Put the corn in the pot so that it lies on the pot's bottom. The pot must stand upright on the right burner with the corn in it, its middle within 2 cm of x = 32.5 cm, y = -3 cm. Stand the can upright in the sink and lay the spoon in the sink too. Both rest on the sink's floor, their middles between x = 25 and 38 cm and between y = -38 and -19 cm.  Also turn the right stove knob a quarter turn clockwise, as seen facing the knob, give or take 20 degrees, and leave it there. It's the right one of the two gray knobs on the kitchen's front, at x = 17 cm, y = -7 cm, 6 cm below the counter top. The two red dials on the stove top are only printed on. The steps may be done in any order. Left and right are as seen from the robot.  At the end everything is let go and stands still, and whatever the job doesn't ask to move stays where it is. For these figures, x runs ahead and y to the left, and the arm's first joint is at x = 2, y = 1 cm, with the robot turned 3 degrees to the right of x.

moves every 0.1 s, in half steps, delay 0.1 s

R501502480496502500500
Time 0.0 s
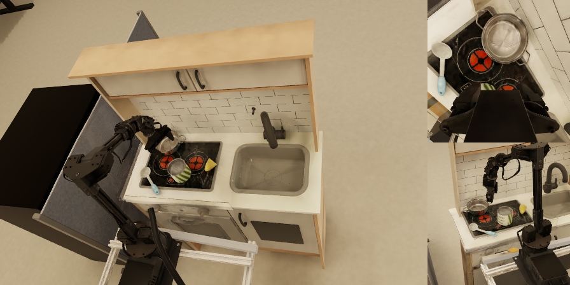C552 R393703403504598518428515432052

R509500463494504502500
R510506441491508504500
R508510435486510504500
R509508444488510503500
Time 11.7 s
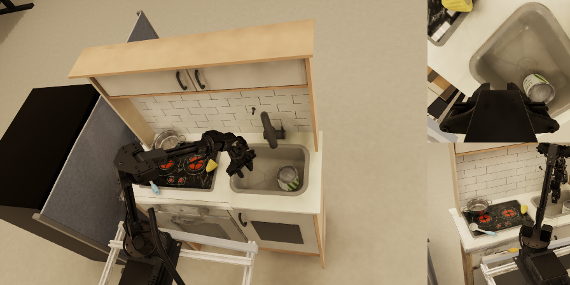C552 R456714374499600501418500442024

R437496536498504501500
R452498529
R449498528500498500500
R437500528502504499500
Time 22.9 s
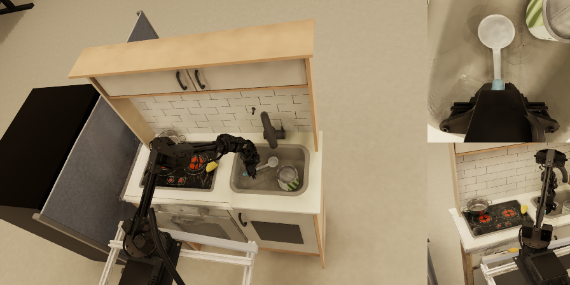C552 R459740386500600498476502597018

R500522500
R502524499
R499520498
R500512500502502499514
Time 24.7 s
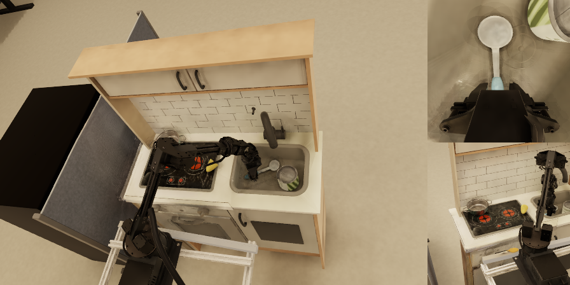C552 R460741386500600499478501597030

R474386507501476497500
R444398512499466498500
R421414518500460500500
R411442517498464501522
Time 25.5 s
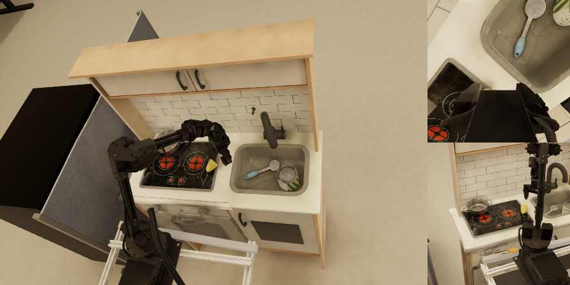C552 R440717390501600500446500584051

R458492501500482500500
R464492499499486498500
R471492502499490498500
R478500502500492500500
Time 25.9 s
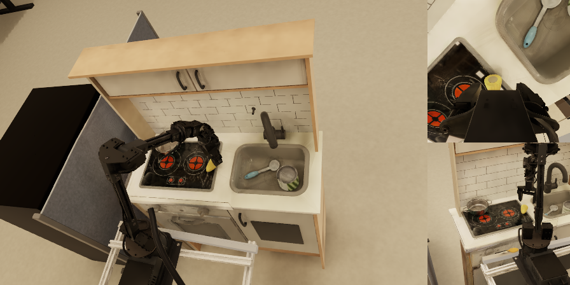C552 R433716390500600499438501578051

R483506499500492500500
R486510497500492500500
R486508497499494498500
R486508497
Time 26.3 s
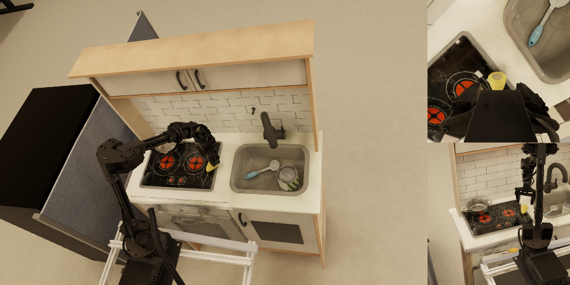C552 R430717390501600500434500575051

R487508499500494500500
R491504501
R494500499
R493500497
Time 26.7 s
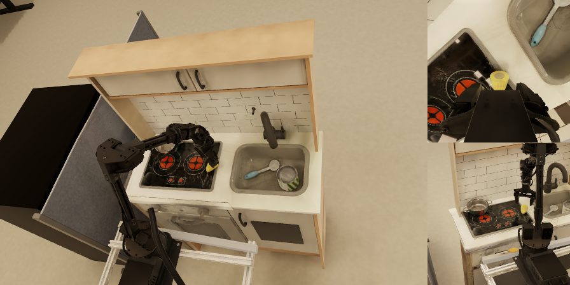C552 R429718390501600501433500574051

R496498498
R496500498
R494500499
hold
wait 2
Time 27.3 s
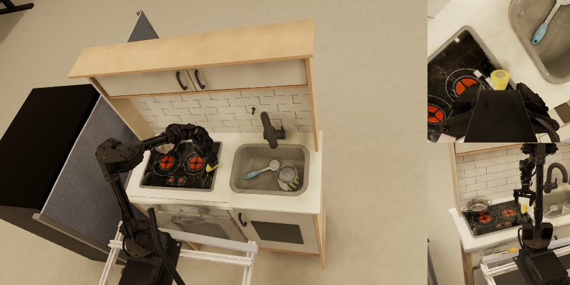C552 R428718390501600500432501574051

hold
R501520497
R503538493
R503538493
R502538492
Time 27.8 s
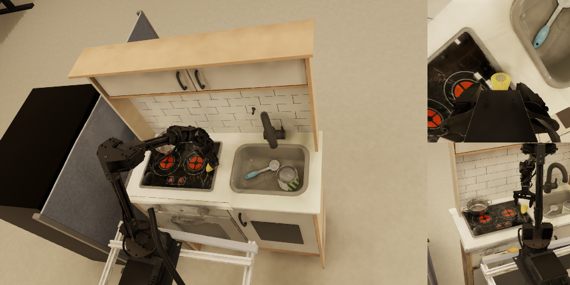C552 R429721390502600502432500573051

R501528494
R500522496
R501512497498502501460
R501506497498502501460
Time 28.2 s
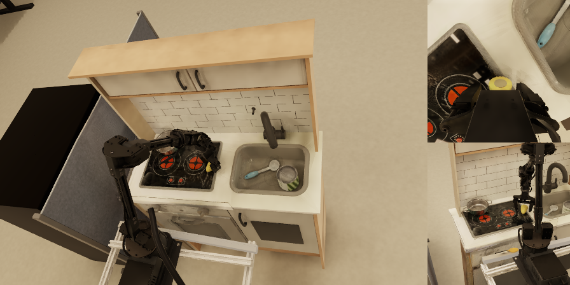C552 R428726390502600501431500573038

R502504499498500501463
R501504497498500501470
R501502497500502500470
R502504499498502501470
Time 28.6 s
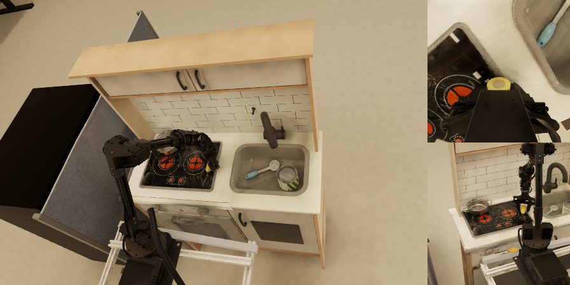C552 R428726390502600501431500573031

R504484500
R506462501
R506446506
R510436512
R510454512
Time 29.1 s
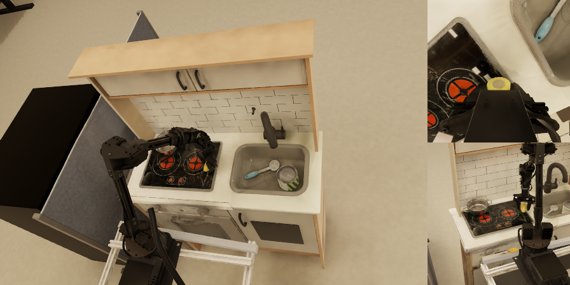C552 R428722389499600497431501573031

R506478506
R503490501
R503492501
R504490502
R501492502
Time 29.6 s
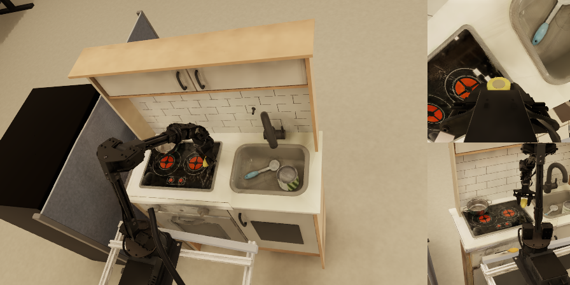C552 R429718390500600499431501573031

R501494502
R503496501
R501496502
hold
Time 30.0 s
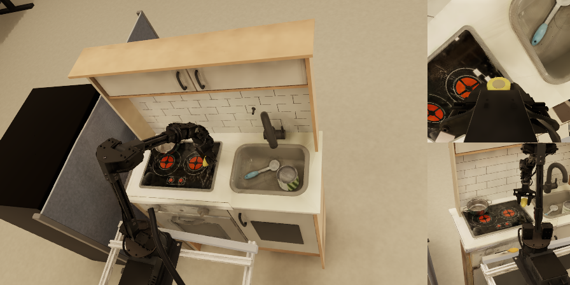C552 R429717390500600499432501573031

hold
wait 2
R486498511
R472498523
R458500534500502500490
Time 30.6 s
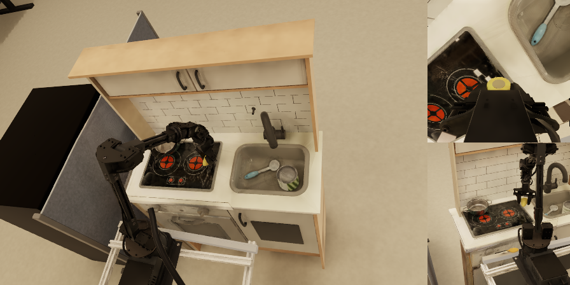C552 R428717391500600499433501574031

R441500545500502500490
R434502545500502500490
R433504543
R454506525
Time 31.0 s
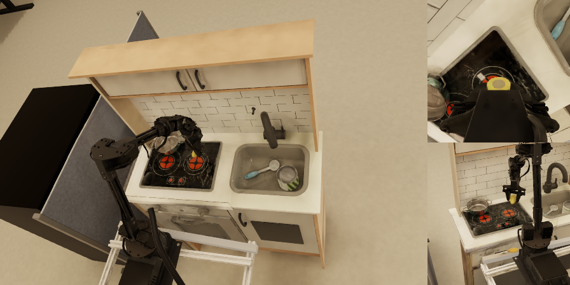C552 R419715400501600502436500577031

R455504526497500499490
R444502536497506499490
R456502528
R448504526497498502490
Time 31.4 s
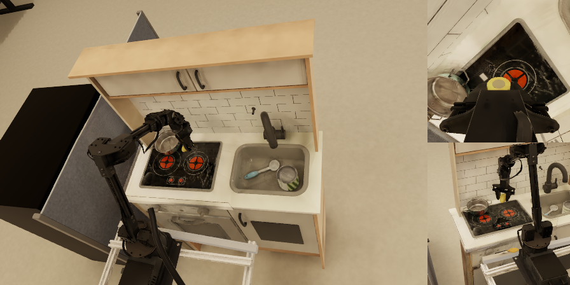C552 R410714406501600501438500578031

R441504531497504502490
R453508523
R443510522498500501490
R435510528498506501490
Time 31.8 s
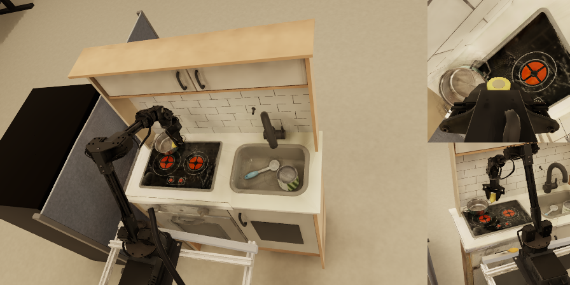C552 R401713411501600501440500580031

R445510521
R450522522498500501490
R459532524497506499490
R465534523497506499490
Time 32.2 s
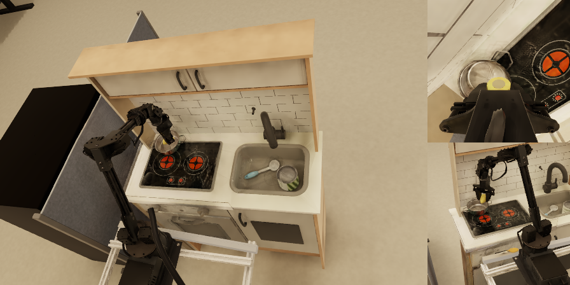C552 R392715417501600502444499583031

R474536515
R487534506
R493532504
R496528505
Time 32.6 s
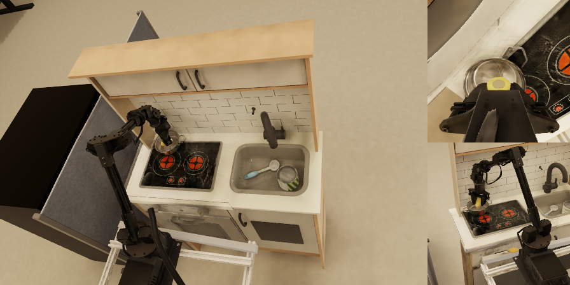C552 R388720419501600499445501583031

R496524505
R495518503500502500490
R497520502
R497522502
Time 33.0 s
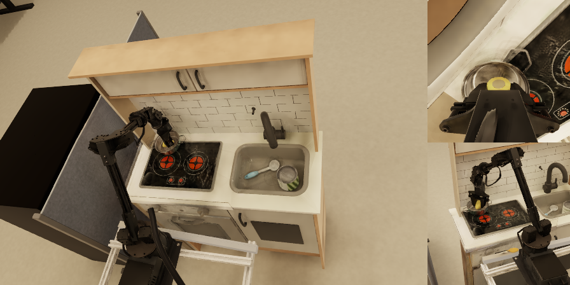C552 R388723420501600499445502584031

R496522500
R496518500
R494512499500500500514
R494510499500500500514
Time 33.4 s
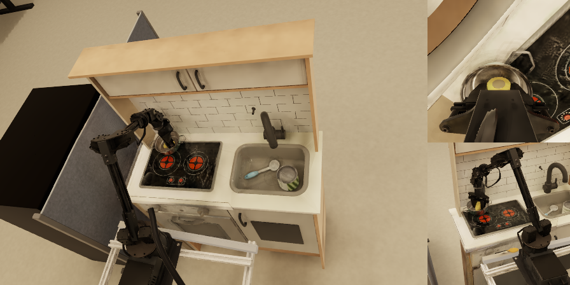C552 R388725420501600499446501584032

R494510499500500500511
R494510499
R494510499
R499506498
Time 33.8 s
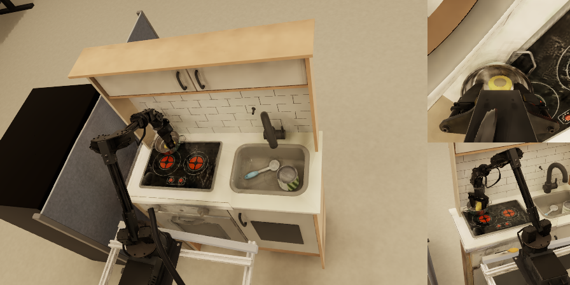C552 R388725420501600499446501584043

hold
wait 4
R499476510
R499452520
R498442508
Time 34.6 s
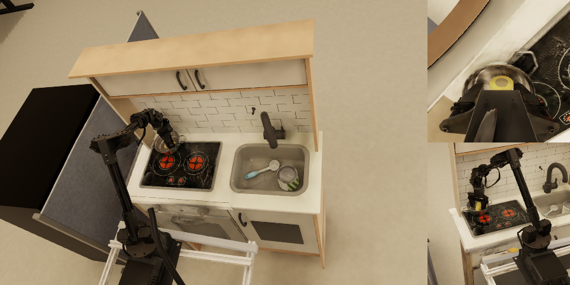C552 R388724421501600499446501584043

R500446493502504499500
R500458471500516500500
R502468456500524500500
R506482446497530499486
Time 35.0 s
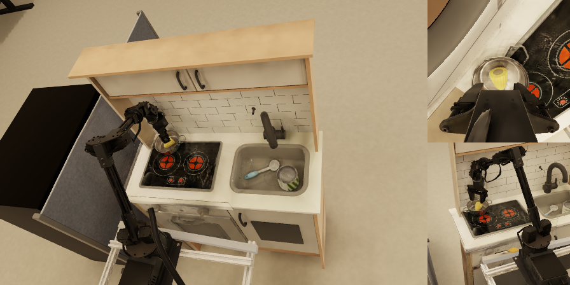C552 R387716417501600498455502589043

R510486453500530500486
R509488470502518499492
R509496477502518499500
R509504480502522499500
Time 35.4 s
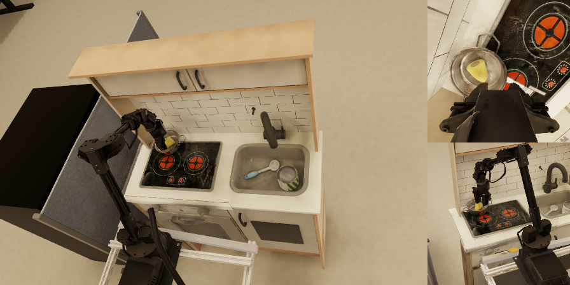C552 R387715411501600498469502595030

R508506478500520500500
R509506487500512500500
R507508493
R507508496502504499500
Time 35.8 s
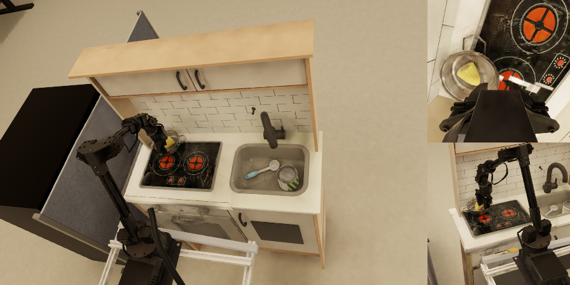C552 R388717408501600498480502598030

R504510495
R505512492500504500500
R506510494
R504504495
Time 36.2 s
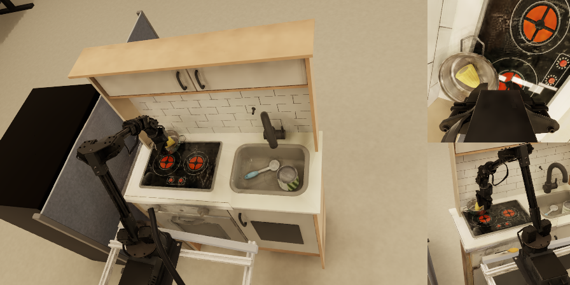C552 R388718407501600500482500598030

R505502497
R505502497
R505500497
R505500497
R503500498
hold
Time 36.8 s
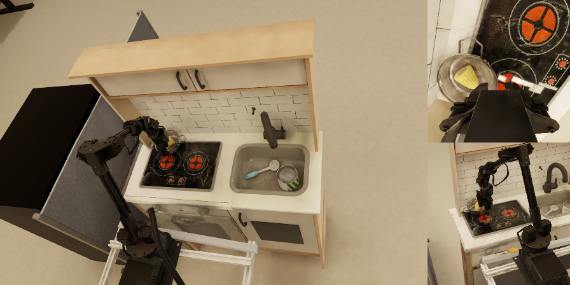C552 R389718407501600500482500598030

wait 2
R498516501
R498532501
R497532499
R499526498
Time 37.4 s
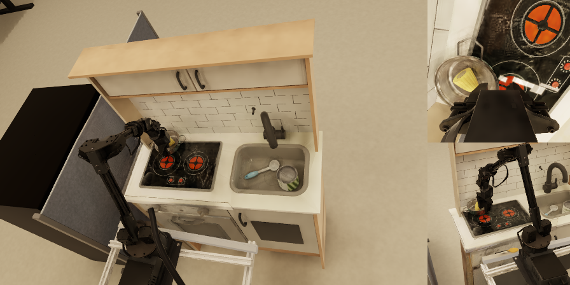C552 R389722408501600501482500598030

R499514498497502499470
R499504498499502498470
R497502499500500500484
R497502499500498500493
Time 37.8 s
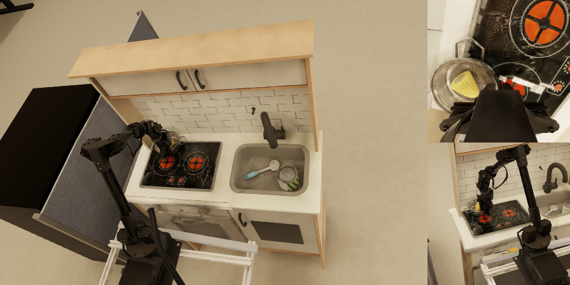C552 R389724407501600500484500599008

R500500500500498500493
R500502500500498500493
R499486503
R497472502
R497458507
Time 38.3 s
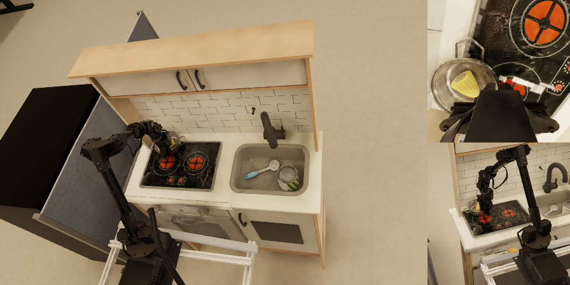C552 R389724407501600499484501599008

R499452510
R500464512
R500478512
R500488504
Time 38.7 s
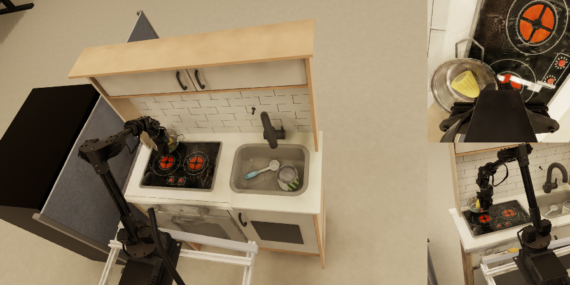C552 R389720407501600497484503599008

R502490503
R500488504
R500488504
R500490504
R499496503
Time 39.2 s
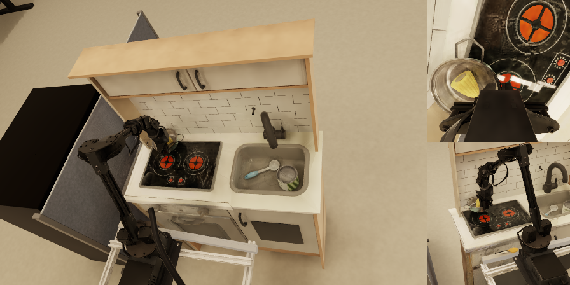C552 R389719407501600498484503599008

hold
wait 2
R511498484500508500493
R526498467500514500493
R534490461500526500493
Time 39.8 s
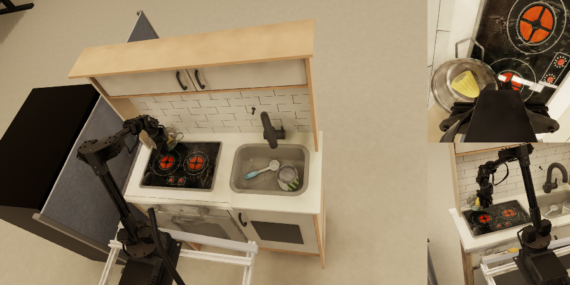C552 R389717406501600498485502599008

R542488461500538500493
R545488459502540499493
R543492453502540499493
R542498451502540499493
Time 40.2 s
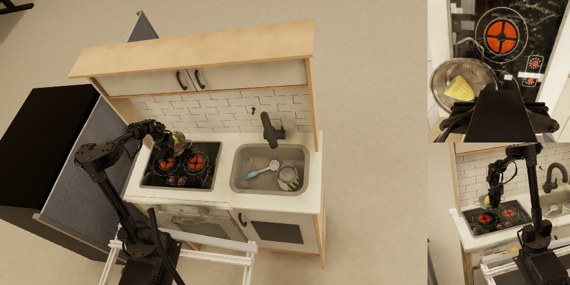C552 R397715397500600497511503599008

R542502451502542499493
R537510455503542501493
R530518462502536499493
R520516475500524500493
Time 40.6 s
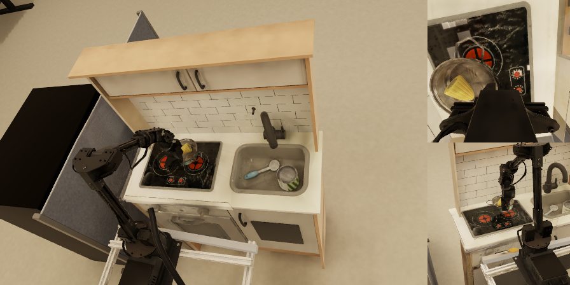C552 R405716387500600497542503591008

R510520486502512499493
R505524490502510499493
R503526486500510500493
R504526488498508501493
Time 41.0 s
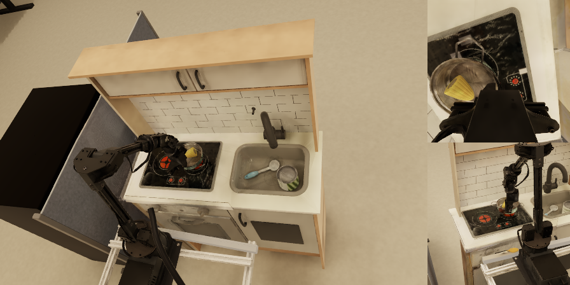C552 R406718386500600499548500588008

R502522489498506501493
R502522492
R500524493
R500524496
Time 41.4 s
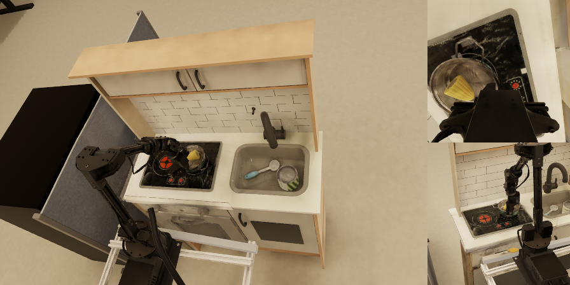C552 R407721385501600500550500587008

R500520493
R500514493498502501524
R498510494498502501524
R500508496498500501517
